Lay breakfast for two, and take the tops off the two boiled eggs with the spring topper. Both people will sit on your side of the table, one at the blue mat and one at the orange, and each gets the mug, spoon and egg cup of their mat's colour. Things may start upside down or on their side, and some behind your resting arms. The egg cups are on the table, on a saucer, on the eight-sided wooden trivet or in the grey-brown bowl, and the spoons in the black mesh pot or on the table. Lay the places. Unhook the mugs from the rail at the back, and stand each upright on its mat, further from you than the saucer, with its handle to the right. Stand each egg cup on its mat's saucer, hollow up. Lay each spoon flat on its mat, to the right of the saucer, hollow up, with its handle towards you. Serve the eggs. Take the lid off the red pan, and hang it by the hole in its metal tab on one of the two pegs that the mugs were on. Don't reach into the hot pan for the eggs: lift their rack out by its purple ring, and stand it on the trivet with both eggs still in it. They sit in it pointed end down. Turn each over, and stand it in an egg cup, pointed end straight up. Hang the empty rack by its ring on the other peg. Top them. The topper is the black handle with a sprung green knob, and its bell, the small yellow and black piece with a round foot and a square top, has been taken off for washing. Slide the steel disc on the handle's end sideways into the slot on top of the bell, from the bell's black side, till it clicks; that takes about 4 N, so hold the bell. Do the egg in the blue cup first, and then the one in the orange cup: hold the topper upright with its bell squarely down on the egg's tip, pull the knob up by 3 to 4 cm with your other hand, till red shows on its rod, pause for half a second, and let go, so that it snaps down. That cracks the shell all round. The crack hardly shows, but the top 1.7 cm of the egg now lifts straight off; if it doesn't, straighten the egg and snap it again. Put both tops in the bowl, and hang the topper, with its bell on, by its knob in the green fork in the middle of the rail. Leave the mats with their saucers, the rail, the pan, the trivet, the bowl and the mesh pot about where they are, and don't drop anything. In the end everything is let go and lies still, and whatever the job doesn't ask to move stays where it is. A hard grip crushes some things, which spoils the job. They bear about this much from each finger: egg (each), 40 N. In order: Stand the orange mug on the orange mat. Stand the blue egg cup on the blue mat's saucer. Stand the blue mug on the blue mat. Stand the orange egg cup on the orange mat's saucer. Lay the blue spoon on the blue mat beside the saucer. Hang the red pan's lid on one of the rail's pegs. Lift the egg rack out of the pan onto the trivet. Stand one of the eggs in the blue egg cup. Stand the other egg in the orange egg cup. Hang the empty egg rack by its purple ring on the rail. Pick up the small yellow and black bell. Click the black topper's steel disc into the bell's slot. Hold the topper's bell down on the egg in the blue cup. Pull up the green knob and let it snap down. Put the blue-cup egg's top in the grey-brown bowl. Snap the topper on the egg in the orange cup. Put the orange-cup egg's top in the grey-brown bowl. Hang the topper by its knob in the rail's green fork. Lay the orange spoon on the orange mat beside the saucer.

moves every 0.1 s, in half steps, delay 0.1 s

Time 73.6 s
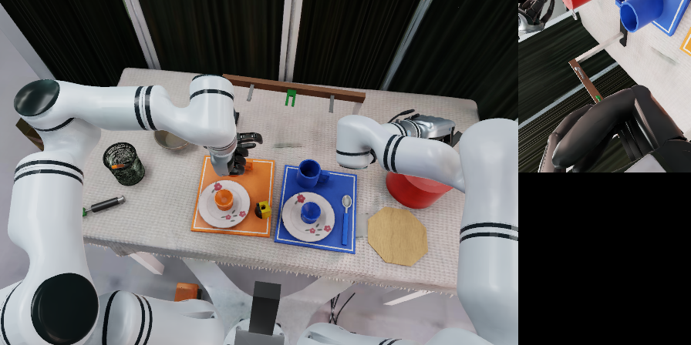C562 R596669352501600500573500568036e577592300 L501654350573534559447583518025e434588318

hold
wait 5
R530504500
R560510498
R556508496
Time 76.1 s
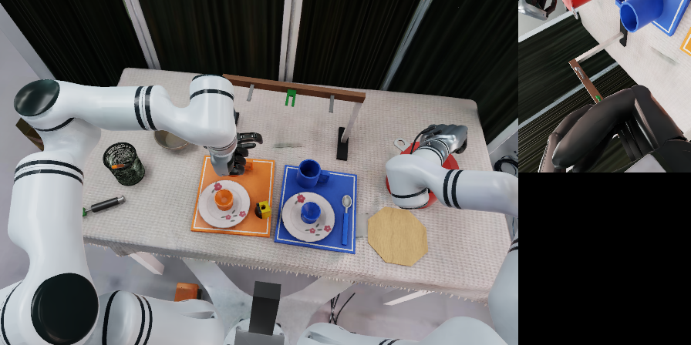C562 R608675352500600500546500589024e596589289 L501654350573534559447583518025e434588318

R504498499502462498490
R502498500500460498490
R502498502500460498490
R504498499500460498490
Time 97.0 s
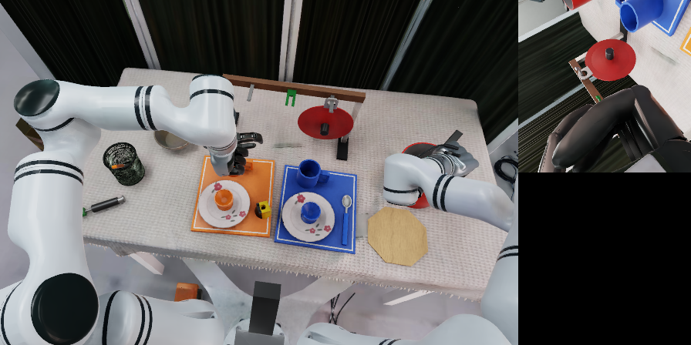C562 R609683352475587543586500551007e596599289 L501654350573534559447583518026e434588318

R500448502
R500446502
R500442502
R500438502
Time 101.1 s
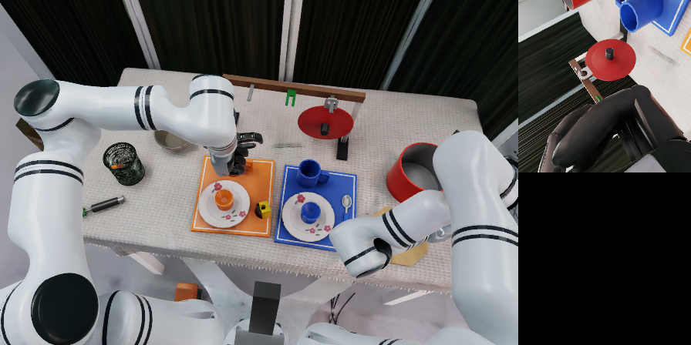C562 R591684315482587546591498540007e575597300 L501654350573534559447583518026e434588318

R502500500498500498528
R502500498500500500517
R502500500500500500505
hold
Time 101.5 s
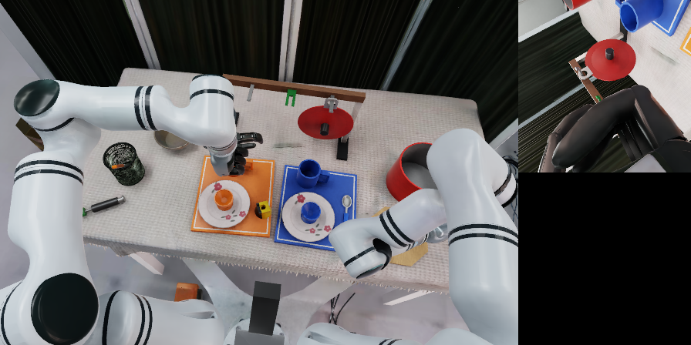C562 R591684315482587546591498541023e574596301 L501654350573534559447583518026e434588318

hold
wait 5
R506480483504510501500
R509460464508520501500
R507474465508526501537
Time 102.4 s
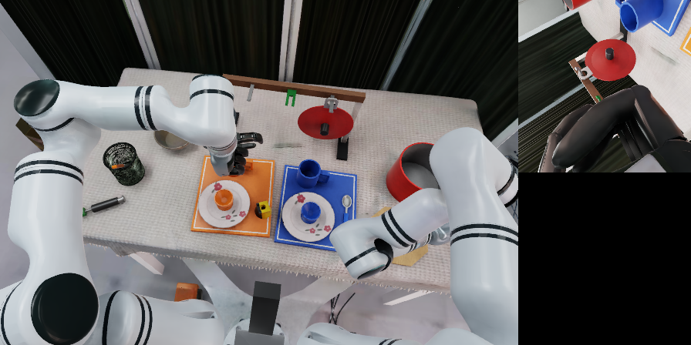C562 R592682313484586549593497536023e574596301 L501654350573534559447583518026e434588318

R503496475508530501537e482502504
R497510480510532501520e473506508
R496512482510530501505
R495514480508530503500
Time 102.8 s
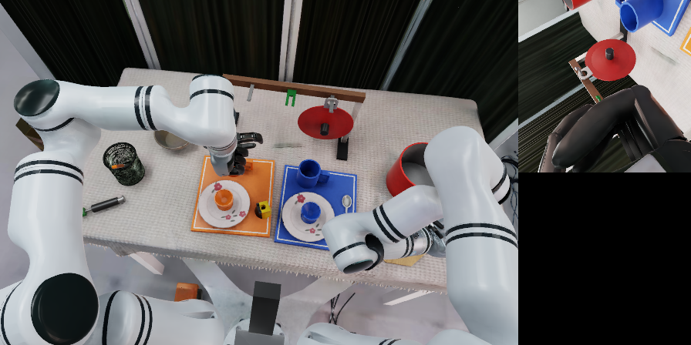C562 R593680308495582558599495515055e572596301 L501654350573534559447583518026e434588318

R496514482510532503500
R496516482510532503500e482508502
R496516482508532503500e480504505
R496514484508528501500
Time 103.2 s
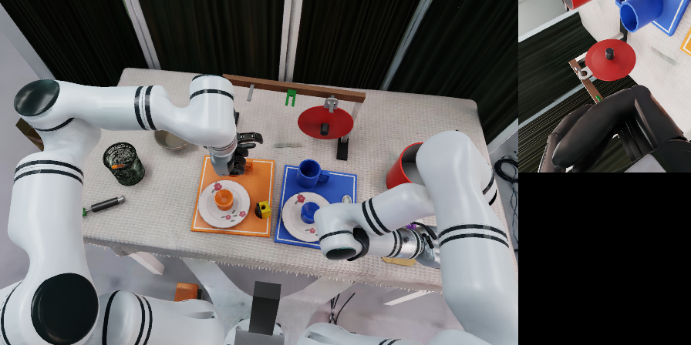C562 R593683305508577564600496491055e570599302 L501654350573534559447583518026e434588318

R496512486508526501500
R496510486506520501500
R496510488506520501500
R496510486506522501500e492502501
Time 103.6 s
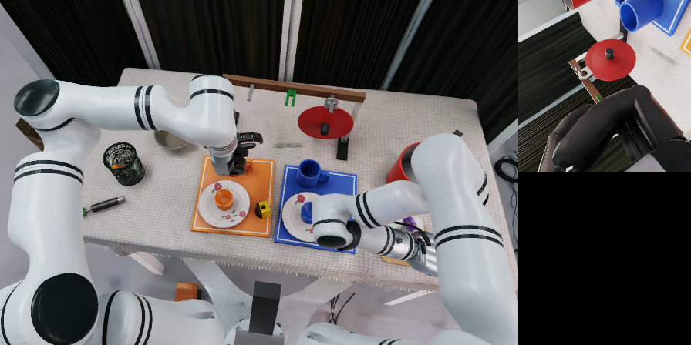C562 R593685303519573566597498474056e569601302 L501654350573534559447583518026e434588318

R496510488506520503500e492498501
R497506492502510502500
hold
hold
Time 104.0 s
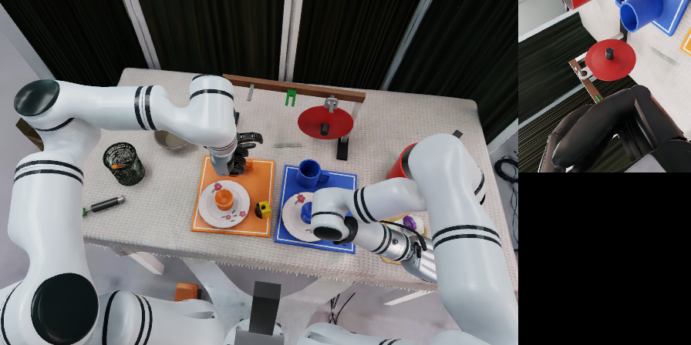C562 R592686301526571566593500464056e568601302 L501654350573534559447583518027e434588318

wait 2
R478512515
R455522528500498500500
R448528533
R454526531502498500500
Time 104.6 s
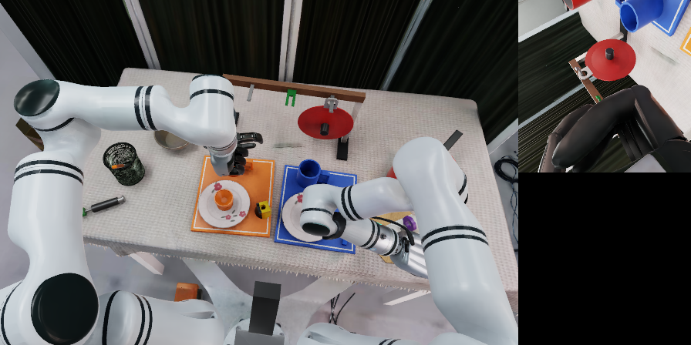C562 R587689305526571566593499464056e563604302 L501654350573534559447583518027e434588318

R472524528
R485526524
R497522523
R502518518
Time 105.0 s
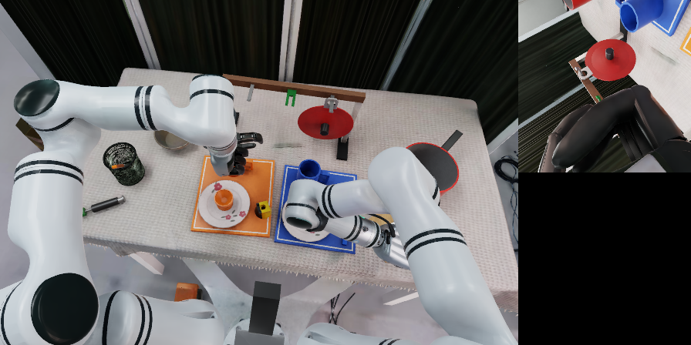C562 R582694310525571566594499465056e556608301 L501654350573534559447583518027e434588318

R504510512500498500460
R501504504500498502460
R500502500500500502462
R500500500500500500462
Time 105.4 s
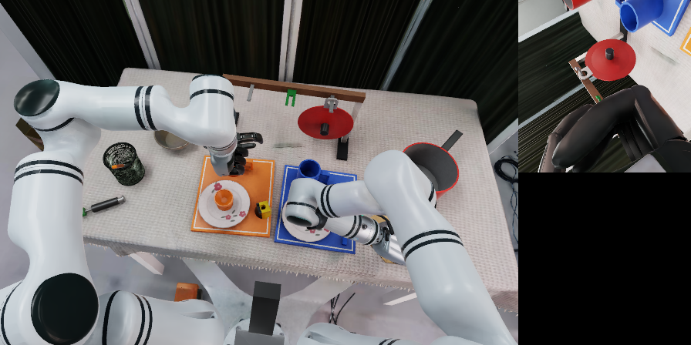C562 R583696312525571566594500466043e555609301 L501654350573534559447583518027e434588318

R500500500500500500462
R500482500
R500464500
R500452502
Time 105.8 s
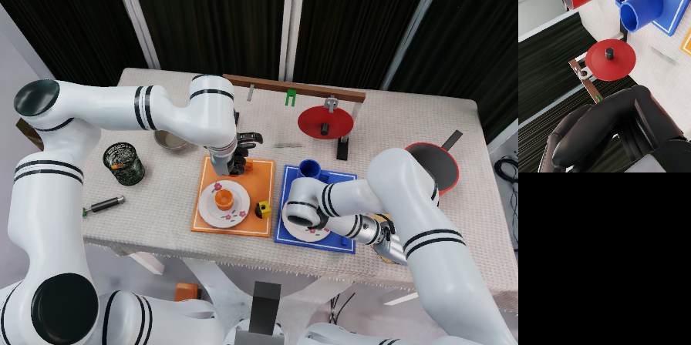C562 R583694312524571566594500466043e556608301 L501654350573534559447583518027e434588318

R498452500
R498470500
R500490500
hold
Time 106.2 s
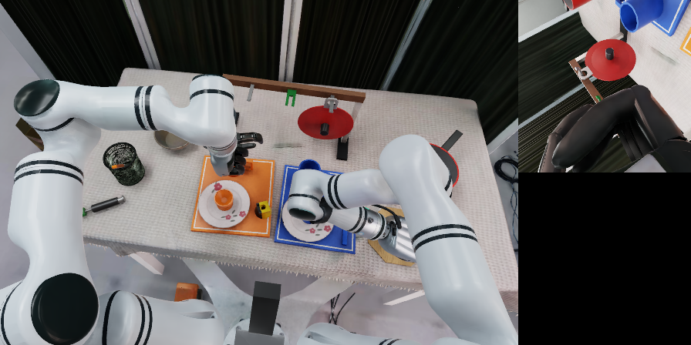C562 R583686312525571566594500466043e559602303 L501654350573534559447583518027e434588318

hold
R485486508508506515490
R472472514514510528490
R468474520517510534490
R468482520517510534490
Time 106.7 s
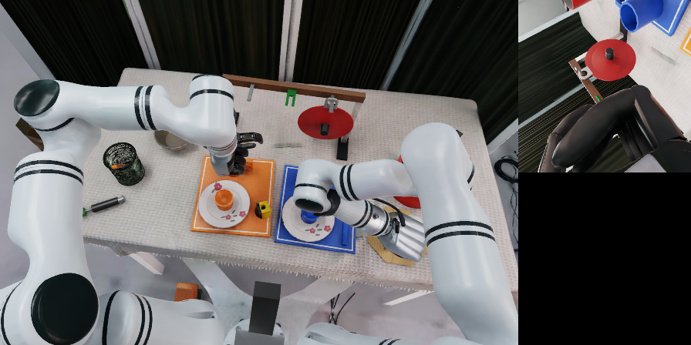C562 R579683314518569570592514462043e564595303 L501654350573534559447583518027e434588318

R469486522517510534490
R469488522517510536490
R469490524517512536490
R469488526517512534490
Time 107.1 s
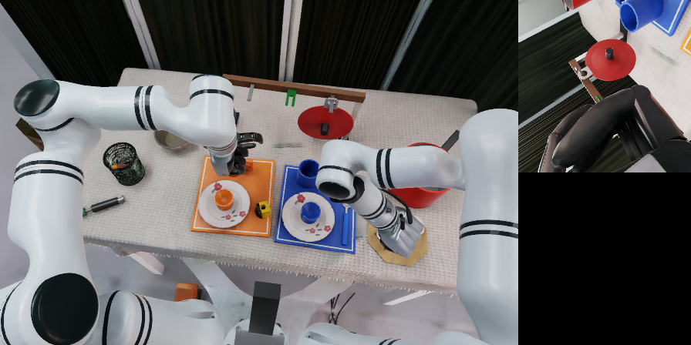C562 R573680318507564577582540459043e576587300 L501654350573534559447583518027e434588318

R469488526519510534490
R469488526519510534490
R469488526519510534490
R467486527519510536490
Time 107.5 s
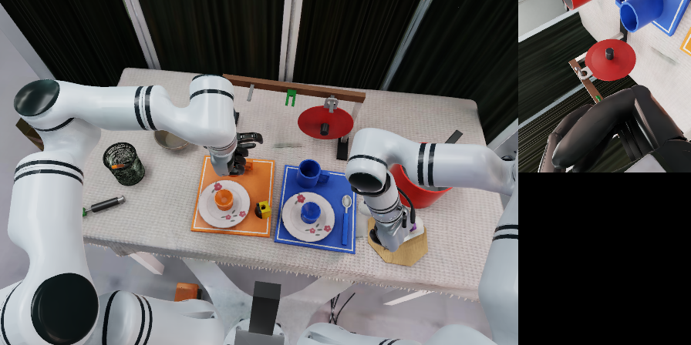C562 R567678323499554584566563460043e587582295 L501654350573534559447583518027e434588318

R469488526517510536490
R469488526517510534490
R469486526519510534490
R469486526519510534490e549520457
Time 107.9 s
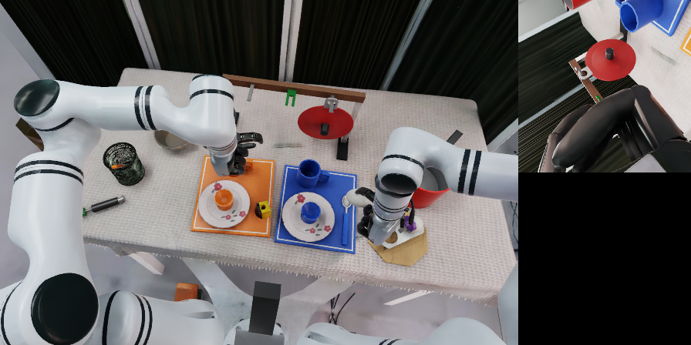C562 R560676327493543590545582464043e598582287 L501654350573534559447583518027e434588318

R469486526519510534490e546528455
R467488527519510534490
R467488525517510536490 L516510500507514493534
R467486527517510536490 L532518500512526484534
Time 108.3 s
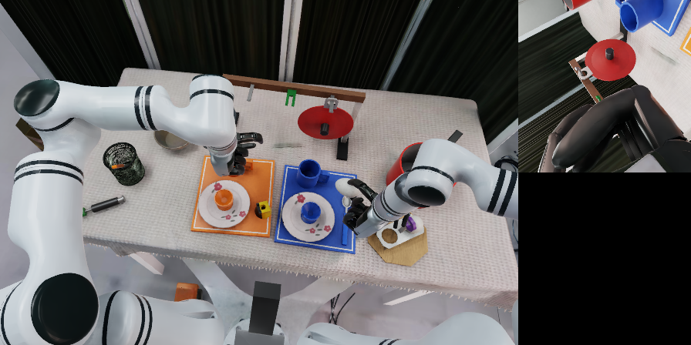C562 R554674332491529595522594473043e607586279 L501654350575533558448583520034e433589317

R467486525517510536490 L538524499511530480519
R465486525519510534490 L540524499513530480505
R467488525519510534490 L540524499514530482500
R465486525519510536490 L540524499514530482500
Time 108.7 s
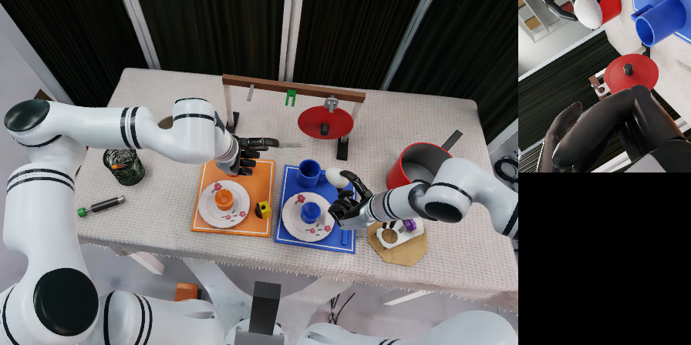C562 R548671337493516599496599484043e612594270 L509659350589518542465586538056e426596315

R469486526517510536490 L540522501513528480500
R469486526519510534490 L538524501511528480500
R482490517511508521490 L524514501507516489500
R482492515511506519490 L520512501507514489500
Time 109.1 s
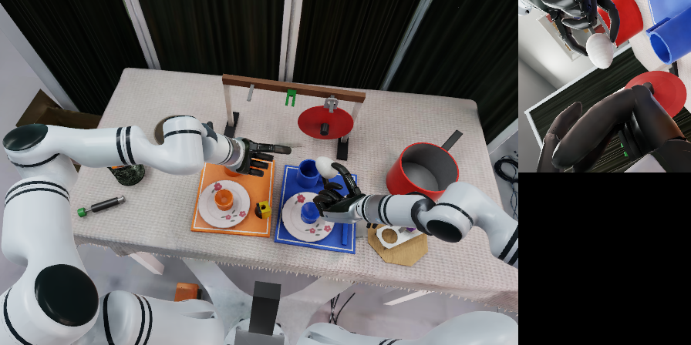C562 R542669341498503600473596496043e614604262 L516663350597504524484585550056e421604311

R482492519511506521490 L526514498509518489500
R480492517511506521490 L522516501507516489500
R489496510506504513490 L514508500503510494500
R491500507505502509490 L510506501501508494500
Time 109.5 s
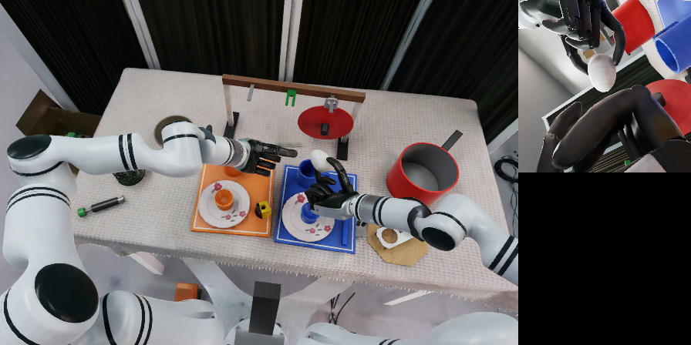C562 R539668344501496600461592504043e613611258 L521665350599496513496583556056e419608309

R491500509506504511490 L512508498503510494500
R489500510506504511490 L512508500503508492500
R489498512506504511490 L514508498503508494500
R489498512506502511490 L514508498503508494500
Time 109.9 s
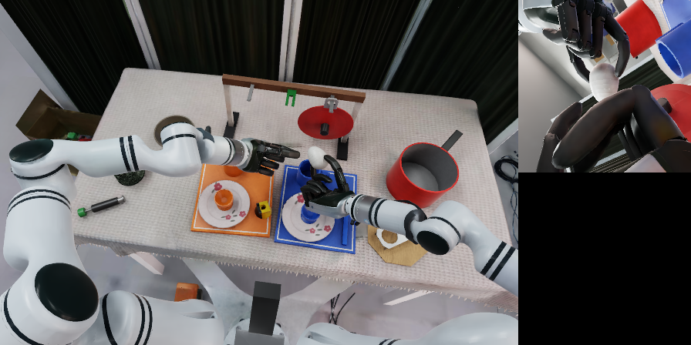C562 R537668346504493600454589509043e612615257 L523666350599492506503581558056e419610308

R489500510504502512490 L514508498503510494500
R493500505501504508490e493518495 L508506501501506496500
R494498501e495514493
hold
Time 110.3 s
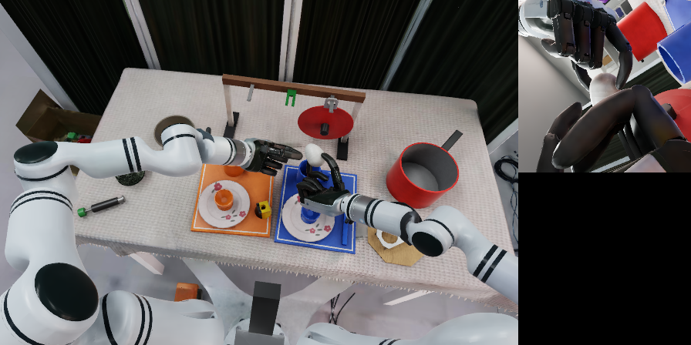C562 R535668348507491599449586511043e611617257 L525668350599489501508580560056e420611308

hold
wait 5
L512498498502500502500
L522498499504500501500
L526494498506500501500
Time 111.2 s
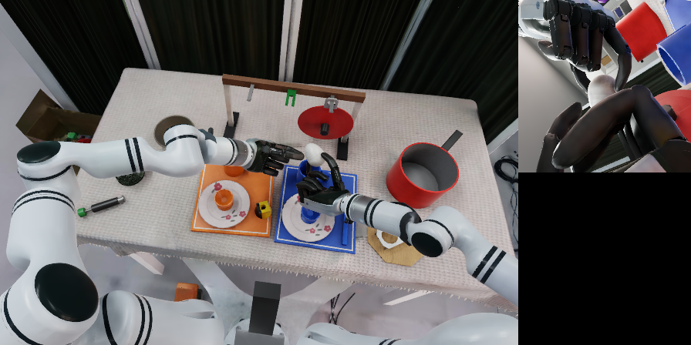C562 R535668348507491599449585511043e611618256 L526668350599489501508579560056e421612308

L520496501
L514496500
L510498501502500502500
L510498503
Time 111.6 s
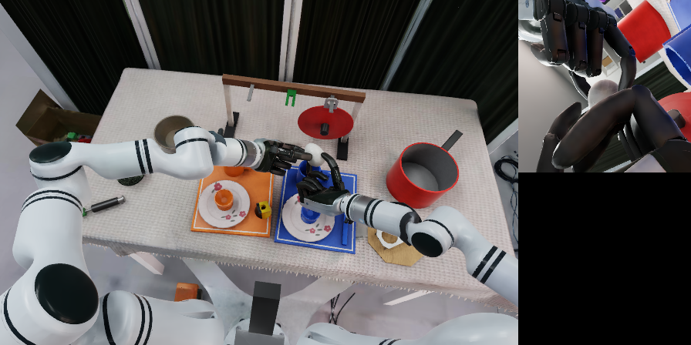C562 R535668348507491599449585511043e611618256 L530667350599490501508578562056e424613309

L514496502
L514496502502500500500
L510498503
L504500501502498500460
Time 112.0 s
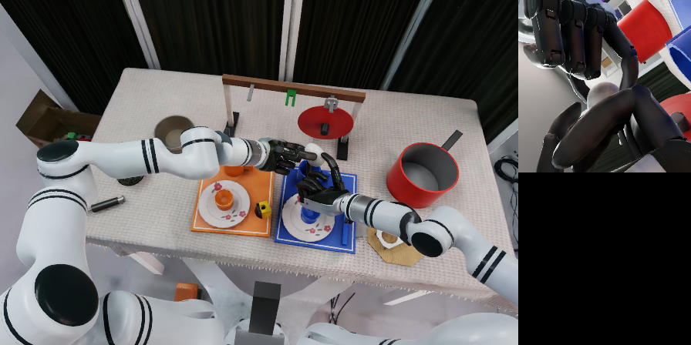C562 R535668348507491599449585511043e611618256 L533667350600490500508577563056e426613310

L500500502500498500460
L498500500500500500463
L498500500500500500463
L498498500500500500463
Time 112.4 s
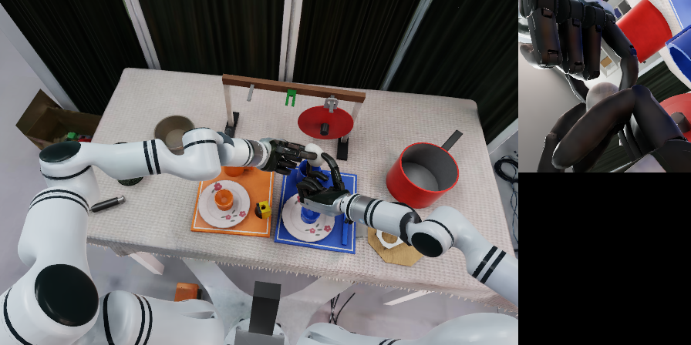C562 R535668348507491599449585511043e611618256 L533667350600490501507577563042e427614310

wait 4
R500500502500500500525
R502500502500500500525
R502502500500500500521
R502504498500500500506
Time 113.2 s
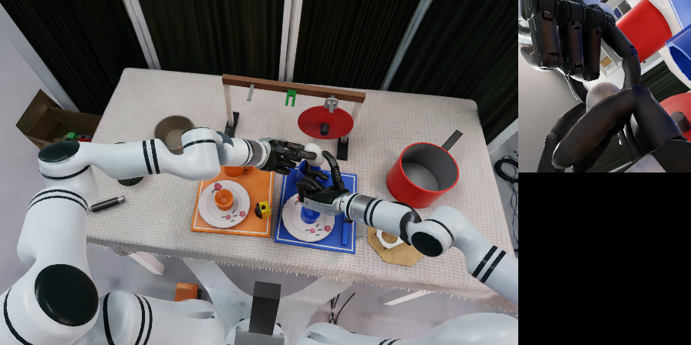C562 R535667348507490599449585512054e611618256 L533667350600490501507577563042e426614310

R500504498
hold
hold
R498502470
R496502440
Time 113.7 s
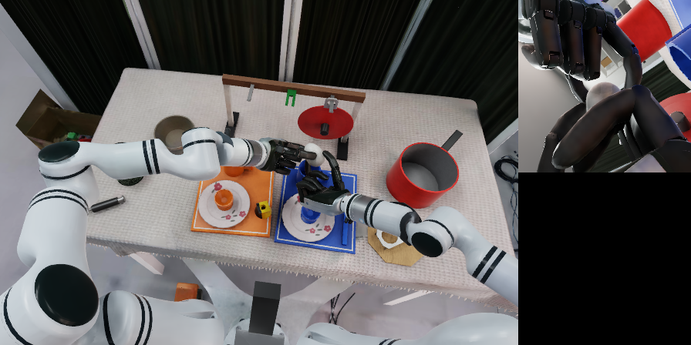C562 R535667347507490599449585512056e611618255 L533667350600490501507577563042e426614310

R496502454
R525492474509488489500
R551480477517480479500
R572478478517480477500
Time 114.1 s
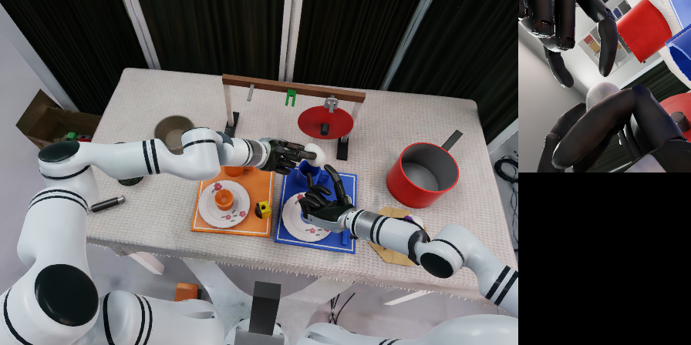C562 R537667338499485599453587513056e613612251 L533667350600490501507577563042e426614310

R570476478517480477500e491304612
R577472486517480477500
R557464472525466472500
R557472472523472475500
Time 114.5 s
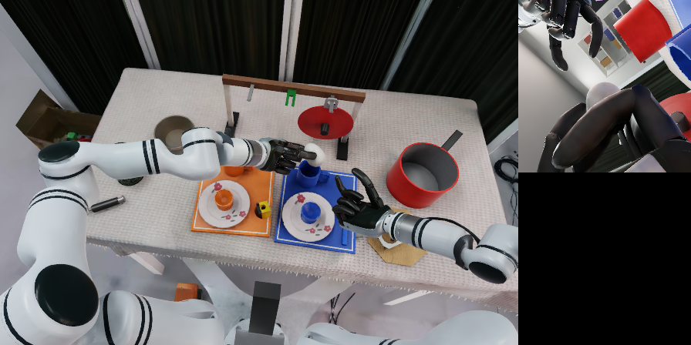C562 R552662334482475595466592517056e614582264 L533667350600490501507577563042e426614310

R559476474521474475500
R561474474519474475500
R561474474519474475500
R561474474519474475500
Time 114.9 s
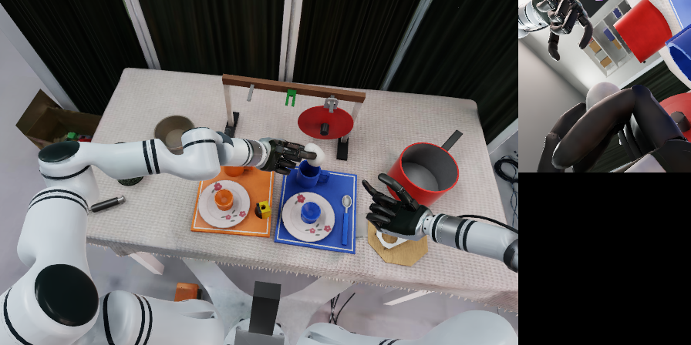C562 R565657329460468586479594526056e613572263 L533667350600490501507577563042e426614310

R561476472519476477500
R561478472519476475500e506486471
R561478472519476475500
R556482478521476475500
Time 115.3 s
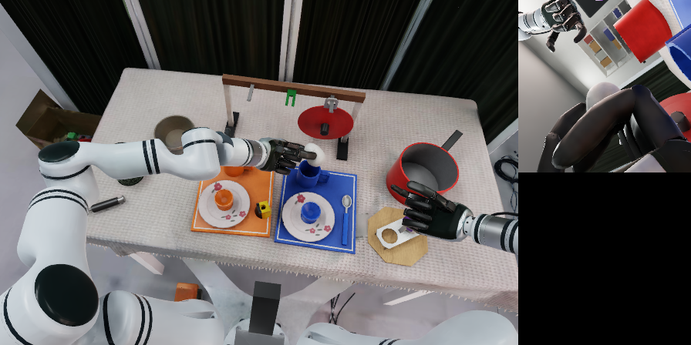C562 R578653323440466572491593536056e613568259 L533667350600490501507577563042e426614310

R552488479519478475500
R544500484521484473500
R539512487522488471500
R531524494523492473500 L501508490513506506490
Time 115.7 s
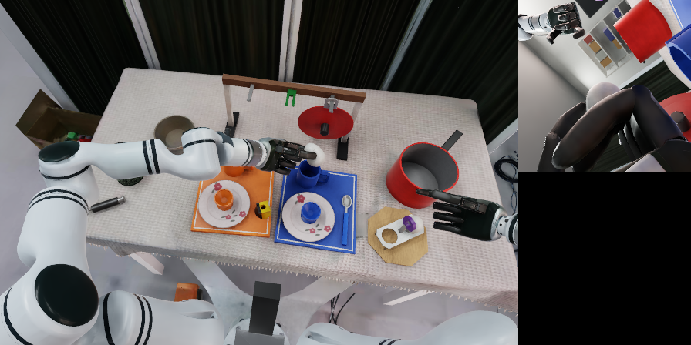C562 R588652319424470557503587549056e614568254 L533667350600490501507577563042e426614310

R528528496523494473500 L501514478526514511490
R524534497523496473500 L500518470530518512490
R524534499525496472500 L498518472530516512490
R524534499523496473500 L500520472530516512490
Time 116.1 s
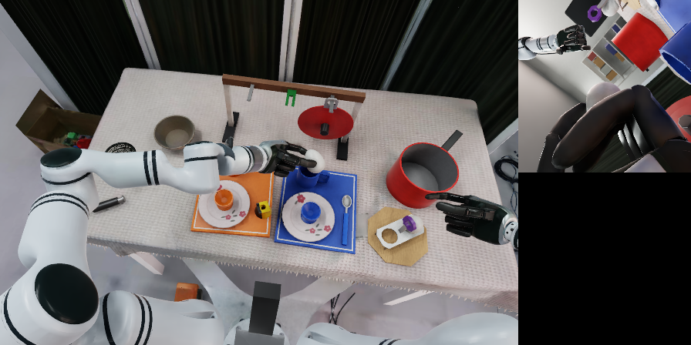C562 R594659317414479547517575564056e616571248 L533669346600498490509566575042e426617308

R524534499523496473500 L500520470530516512490
R524534499525496472500 L500518470530516514490
R522534499525498474500 L500518472530516514490
R522532499523498475500 L500518472530518512490
